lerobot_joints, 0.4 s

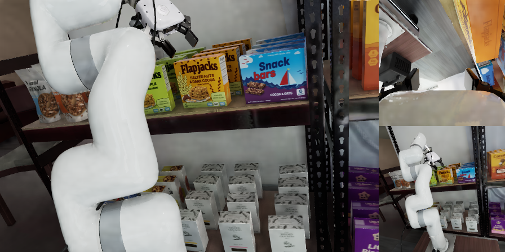R joints 23 13 -126 -34 134 -53, 384 11 195, -21 -54 -82, 85 -52 13, 74. Camera -271 -237 244, 85 37 -36, 31 -92 -22
{"j1.pos": 22.9, "j2.pos": 12.9, "j3.pos": -126.2, "j4.pos": -34.4, "j5.pos": 133.7, "j6.pos": -53.3, "grip.pos": 83}

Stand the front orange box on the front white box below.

{"j1.pos": 27.0, "j2.pos": 24.4, "j3.pos": -132.8, "j4.pos": -48.7, "j5.pos": 129.6, "j6.pos": -75.8, "grip.pos": 82}
